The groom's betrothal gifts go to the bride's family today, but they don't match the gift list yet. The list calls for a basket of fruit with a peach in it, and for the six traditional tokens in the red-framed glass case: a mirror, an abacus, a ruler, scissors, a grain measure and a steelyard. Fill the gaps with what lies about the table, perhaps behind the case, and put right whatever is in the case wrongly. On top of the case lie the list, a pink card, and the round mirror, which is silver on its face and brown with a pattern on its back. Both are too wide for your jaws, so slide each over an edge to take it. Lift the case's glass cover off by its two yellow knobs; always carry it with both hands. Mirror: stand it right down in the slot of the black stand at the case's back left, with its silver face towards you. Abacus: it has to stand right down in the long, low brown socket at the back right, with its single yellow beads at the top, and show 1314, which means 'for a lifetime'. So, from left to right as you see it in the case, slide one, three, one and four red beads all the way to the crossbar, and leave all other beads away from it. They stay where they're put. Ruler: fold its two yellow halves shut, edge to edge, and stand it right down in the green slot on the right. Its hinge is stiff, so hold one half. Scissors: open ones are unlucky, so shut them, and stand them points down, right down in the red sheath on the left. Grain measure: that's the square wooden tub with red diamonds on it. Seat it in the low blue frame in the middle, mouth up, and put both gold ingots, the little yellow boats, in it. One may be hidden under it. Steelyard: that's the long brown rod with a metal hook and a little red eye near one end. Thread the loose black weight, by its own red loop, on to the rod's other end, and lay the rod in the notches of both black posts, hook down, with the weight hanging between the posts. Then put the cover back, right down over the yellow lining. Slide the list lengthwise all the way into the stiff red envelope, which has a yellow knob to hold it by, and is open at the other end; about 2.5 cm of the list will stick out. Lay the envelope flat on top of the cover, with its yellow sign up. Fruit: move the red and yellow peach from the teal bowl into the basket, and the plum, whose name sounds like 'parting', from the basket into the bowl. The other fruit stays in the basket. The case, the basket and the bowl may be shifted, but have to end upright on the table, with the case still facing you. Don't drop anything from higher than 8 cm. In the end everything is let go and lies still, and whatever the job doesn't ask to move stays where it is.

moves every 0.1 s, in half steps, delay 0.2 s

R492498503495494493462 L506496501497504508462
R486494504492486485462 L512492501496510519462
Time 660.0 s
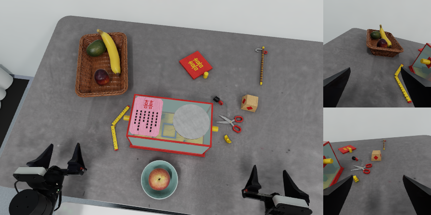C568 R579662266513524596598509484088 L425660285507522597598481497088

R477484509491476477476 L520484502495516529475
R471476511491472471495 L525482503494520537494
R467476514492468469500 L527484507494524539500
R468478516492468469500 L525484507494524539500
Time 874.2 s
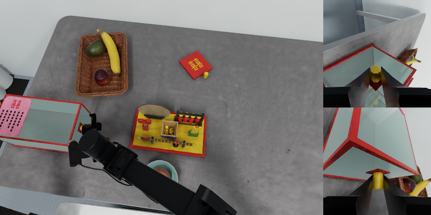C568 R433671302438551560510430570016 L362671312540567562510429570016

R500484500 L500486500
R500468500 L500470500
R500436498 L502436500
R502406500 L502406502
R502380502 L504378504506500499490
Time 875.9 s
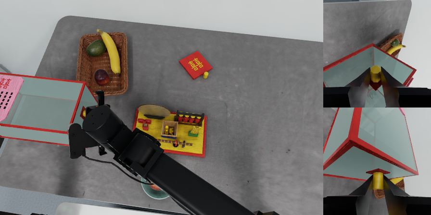C568 R450635301437553557509432573016 L379635311540570559510432573016

R570484500506500499490 L571480504508500501490
R564482501506500501490 L565478505508500501490
R565482503508500501490 L565476507510500501490
R571482502508500501490 L571478506510500501490
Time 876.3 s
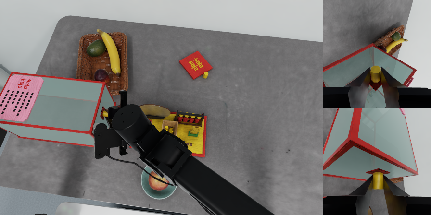C568 R461635301437553557509432573016 L391636311540570559509432573016

R567482502508502499490 L565478505508500501490
R564480501508500499490 L565476507510500501490
R569482502508500499490 L569478506508500501490
R564482501506500499490 L565478505508500501490
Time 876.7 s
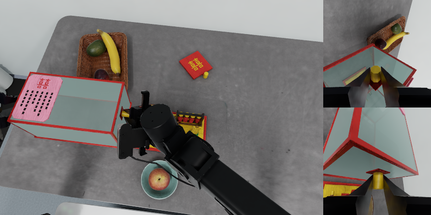C568 R475635301437553557509432573016 L405635310540570559510432573016

R564480501508500499490 L565476505510500501490
R570482500508500501490 L571478504510500501490
R565482503508500501490 L563476507510500501490
R563480503508500501490 L563476507510500501490
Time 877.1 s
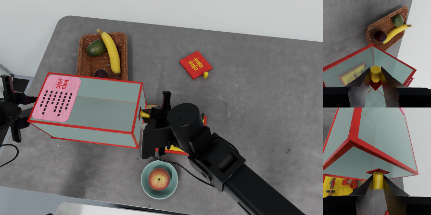C568 R488635301437553557509433573016 L418635310540570559509433573016

R571480502508500499490 L569476506510500501490
R565480503508500499490 L563476507510500501490
R565480503510500499490 L563476507510500501490
R569482502510500499490 L569476506510500501490
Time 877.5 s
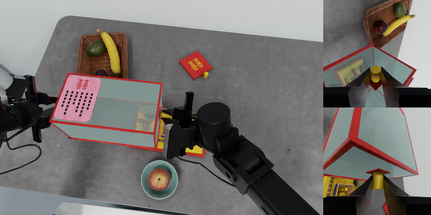C568 R501635300437554557509433574016 L431635310540570559510433574016

R564480501510500499490 L563476505512500501490
R565478503510500499490 L563476505512498501490
R571480502510500499490 L569476506510498501490
R563480503508500499490 L561476507510500501490
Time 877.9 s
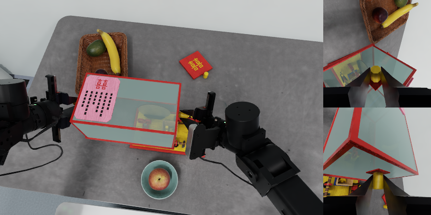C568 R513635300437553557510433574016 L443635310540571559510433574016

R563478503510500499490 L563476507510500501490
R569478502510500501490 L569474506512500501490
R563478503510500499490 L563474507512500501490
R563480503510500499490 L561478507512500499490
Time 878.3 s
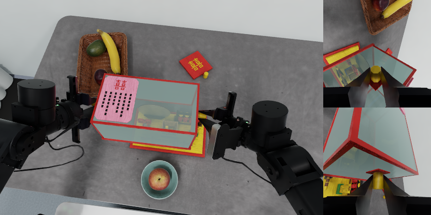C568 R526636300437554556510433574016 L456636309539571559510433574016

R569484502510500499490 L569482506510500499490
R549482502510500499490 L549480508510500501490
R522504501510500501490 L523502507510500501490
R506526501510498501490 L509524505510500501490
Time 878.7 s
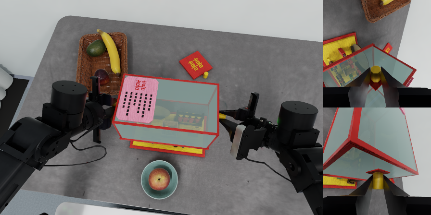C568 R539636300438554557510433574016 L469636310540570559510433573016

R504542504508498499490 L505540507510500499490
R501542508510498499490 L501542510512500499490
R499542510512500501490 L499540512512500501490
R499542508512500501490 L502538514512500501490
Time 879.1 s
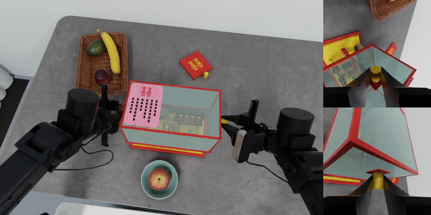C568 R541644299438554556510434574016 L471644309539571558510434574016

R499518510512500501490 L502516514512500501490
R499508512512500501490 L500508514514500498490
R499508512512500501490 L500508514514500498490
R499514510510498499490 L499512512510500501490
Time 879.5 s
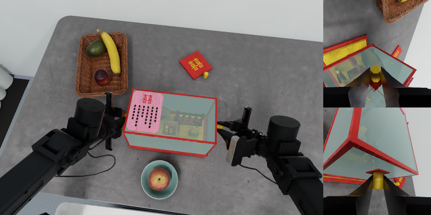C568 R541656299438554557510434574016 L471656309540571558510434574016

R499508510510500501490 L499508512510500501490
R499494510510500501490 L499494512512500501490
R499492510510500501490 L499490512512500501490
R499492510510500499490 L500492514510500501490
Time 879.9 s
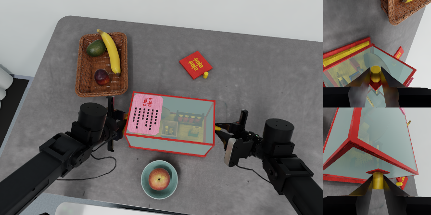C568 R541662299438554557510433574016 L471662309540571559510433574016

R499496508508500499490 L499496512510500501490
R499496508508500499490 L499496512510500501490
R499498508510500501490 L499496512510500501490
R499498508510500501490 L499496512510500501490
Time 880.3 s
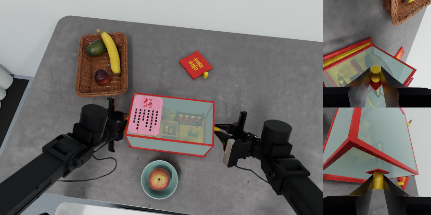C568 R541664299438554557510433574016 L471664309540570559510433573016

R497490510510498501490 L499488512510498501490
R499482510510498499490 L499482512510498501490
R499480510508500499490 L499480512510498501490
R499480510508500499490 L499480512510500499490
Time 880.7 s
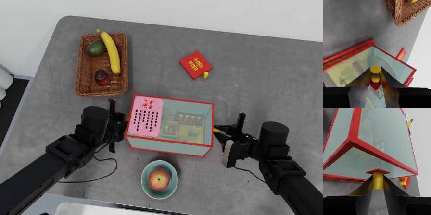C568 R541667299438553557510433573016 L471666309540570559510433573016

R499480510508500499490 L499480512510500499490
R499480508508500499490 L499480512510500501490
R499484506506500499490 L499482510508500501490
R498488504 L499486506506500501490
R498492504 L499492506
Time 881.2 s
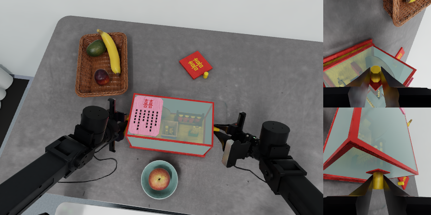C568 R541666300438553558510432572016 L471665309540569560510431572016

R498496502 L498494504
L498498502
hold
hold
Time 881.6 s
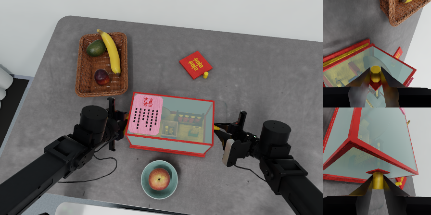C568 R541664300438552559509430571016 L471664310540568562510430571016

R498508498502500500490 L498508502
R498516498 L498516502
R498522496 L498522500
R498524496 L498526498
R498520496 L498520498
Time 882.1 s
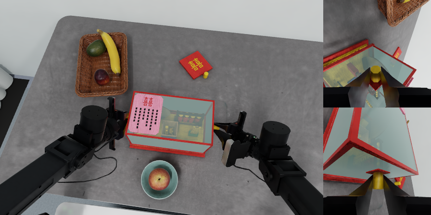C568 R541665300438551560510429570016 L471665311540567563510429570016

R498518496 L500520496
R499520494 L500522496
R499522494 L499524494
R497518494 L499518494
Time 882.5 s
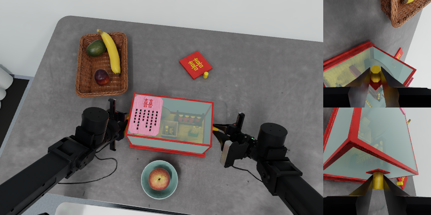C568 R541668300438551560510429570016 L471667311540567563510429569016

R498512496 L500512496
R500508496 L500510496
R500508496 L500510496
R500508496 L500510496
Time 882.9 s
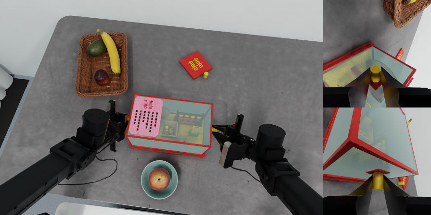C568 R541669300438551560510429570016 L471669310540567563510429569016

R500508496 L500510496
R500508496 L500508496
R500506496 L500508496
R500506496 L500506496
R500506496 L500506496
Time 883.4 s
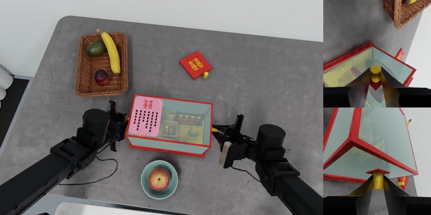C568 R541669300438550560510429570016 L471669311540567563510429569016

R500506496 L500506496
R500506496 L500506496
R500506496 L500504496
R500506496 L500504496
R500504496 L500504496
R500504496 L500504496
R500504496 L500504496
R500504496 L500504496
R500504496 L500504496
R500504496 L500504496
R500504496 L500504496
R500504496 L500504496
R500504498 L500504496
R500504498 L500504496
R500504498 L500504498
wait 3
R500502498500500500525 L500502498500500500524
R500502498500500500525 L500502498500500500524
R500500500498502502520 L500500500502500500519
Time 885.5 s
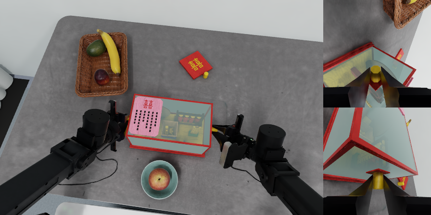C568 R541670300438550560509428569018 L471670311540567563510429569018

R503490510 L501488508
R503488512 L501486510506500497500
R503486510 L501488510
R503488510 L501488508
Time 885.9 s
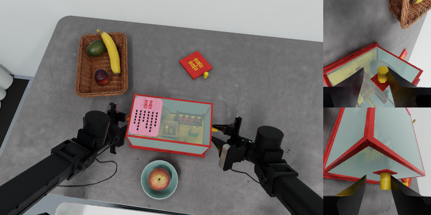C568 R540672298438552558508430571040 L470672309540569561511431571039

R519474492 L491470489
R537458472 L478452470
R538436465498500500500 L476428463500500502540
R531426468 L476418463496500502540
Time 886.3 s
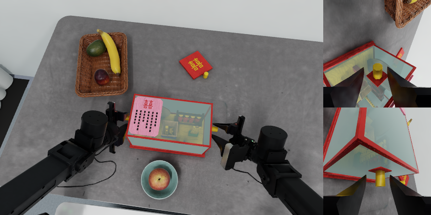C568 R543668298438550561510429569040 L470667308541566563510428569039

R518442498488506501500 L491416473496500504531
R508468521480514504500 L504428481497500506512
R506484534475520507500 L510438483497500508500
R505492522482514504500 L503462488497498506500
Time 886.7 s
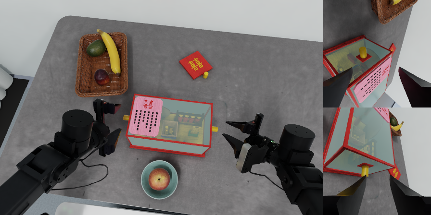C568 R548655296439551561513431571040 L468650304541565564510427568081

R505496524484514504500 L517478474501498510500
R504496532480518504500 L536486460506500515500
R505492542479522507500 L547476452512500517500
R505496524486516504500 L523482473509496511500
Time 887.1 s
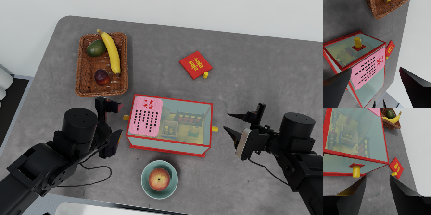C568 R549653302443556560522440577040 L472642300538567564515427567083

R505504528484518504500 L521502469511496511500
R503504540479522507500 L527518457516496512500
R503504540481522506500 L529520458513498511500
R504506538481524506500 L510538481509496505500
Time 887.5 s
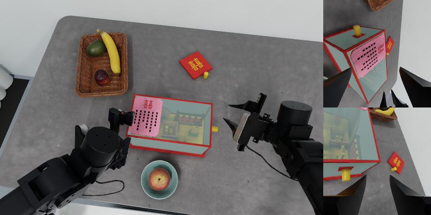C568 R549652309448560561533449579040 L479640292534565569522424561083

R505508544479528507500 L500560496504494502500
R502508538483524506500 L498558498
R503512540481528506500 L500542500
R502514548477532507500 L500536502
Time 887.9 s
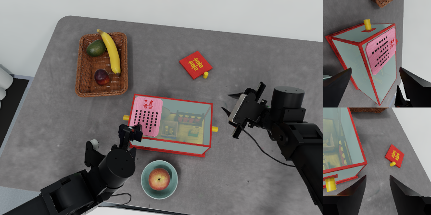C568 R550652317454565561547460578040 L482649287530563571525422558083

R502516556477538509500 L500528502
R502520554477540509500 L500510502
R502524554479542508500
R500524552479542508500
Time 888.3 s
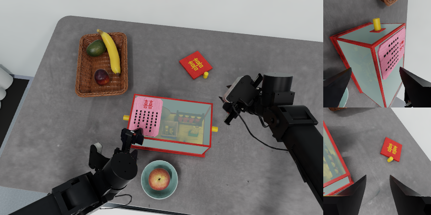C568 R550654327463571560564473572040 L482656287530563572525422557083

R500528550481542508500
R498530549481544508500
R497532547483544506500
R497534545485544506500
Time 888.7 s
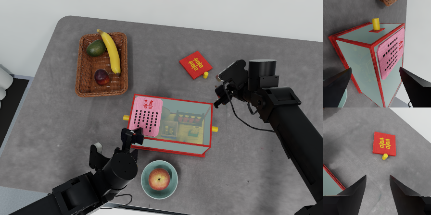C568 R549658337474576559582485556040 L482655287530562572524422557083

R497536541487546506500
R497538541489546505500
R494540539491546505500
R494542537493546505500
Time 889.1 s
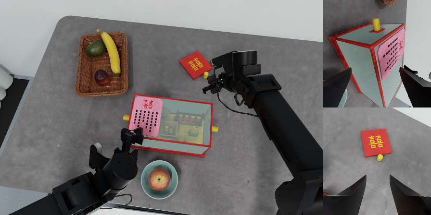C568 R548664346486580558594493532040 L482655287530562572524422557083

R496540531495546505500
R497536525496540502500
R500530518498532502500
R502526514500526500500
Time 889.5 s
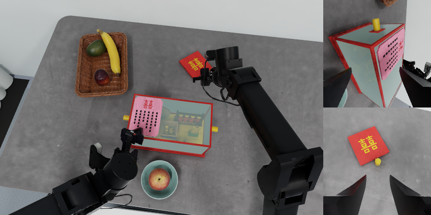C568 R546671352498582557600498506040 L482655287530562572524422557083

R501522512500522500500
R499518510500520498500
R499518508500518498500
R503516506500512496500
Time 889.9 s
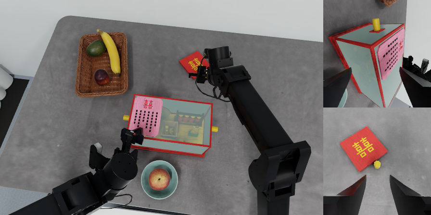C568 R545675355504583556600501491040 L482655287530562572524422557083

R503516506500512496500
R503518508502514498500
R501516506502514498500
R500512504500508496500
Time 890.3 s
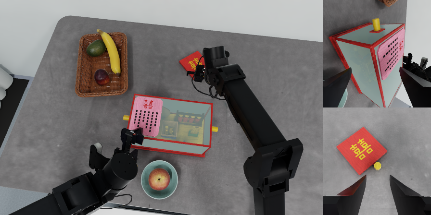C568 R545677356508583556598502483040 L482656287530562572524422557083

R502506504
R506504499
R506506499
R506508499
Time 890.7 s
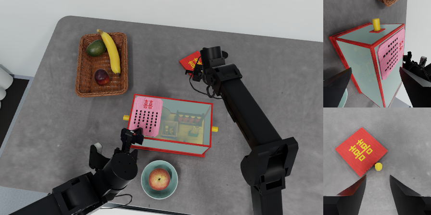C568 R544678357510583556598502479040 L482656287530562572524422557083

R506508499
R504506500
R502504500
hold
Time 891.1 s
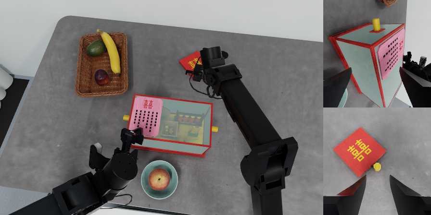C568 R545678357512582555598501478040 L482656287530562572524422557083

hold
hold
hold
R501518512 L503520512
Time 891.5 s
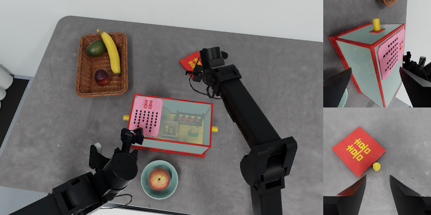C568 R545679357512583555598500478040 L482656287530562572524422557083

R503534522 L507538523502502500500
R505540524 L508540521
R507530521 L512526515
R508518521 L509518509
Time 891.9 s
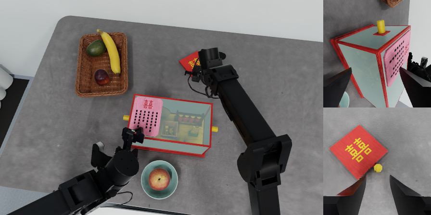C568 R545683359513583555598500478040 L481661290529563572525422558083

R506514519 L506520503
R506516517 L504514502
R506518515 L502512498
R505512507 L500510496
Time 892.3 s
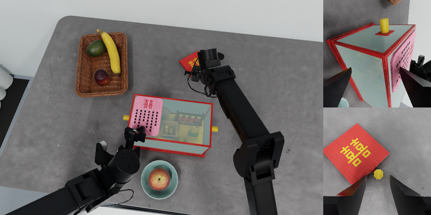C568 R545687362513582555598499478040 L483664291530560574523420556083

R504506502 L500510496496502502500
R502498502502498502467 L498512486496504502500
R502498502502498502467 L497512476496504502500
R502494504502500504481 L496512468496502504500
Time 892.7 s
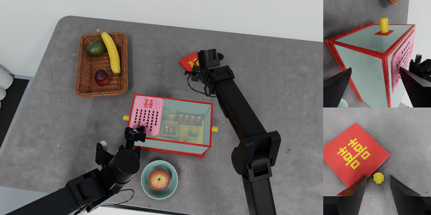C568 R546690364513583555598499478033 L483664292531560574522420555084

R503488506502500502492 L494510466494502503500
R500490504502500502492 L492510467
R498494502502500502492 L494510468
L494510468
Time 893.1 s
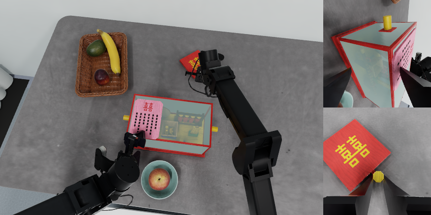C568 R546690364512583555598500479016 L483664287531560574523420555084

L494510468
R500470498 L495510478
R500442496498498500490 L495510489
R496422484494488501490 L495510493
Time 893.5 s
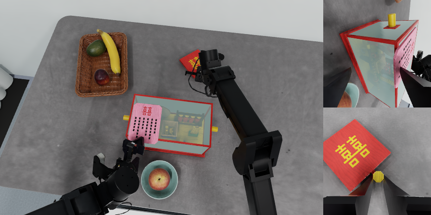C568 R546690364512583555598500479016 L482664282531560574523420555084

R495426474490478499490 L497510494
R497468472488482497490 L497510494
R494468466488474499490 L497494494
R489456457486464502490 L498480496500500502500
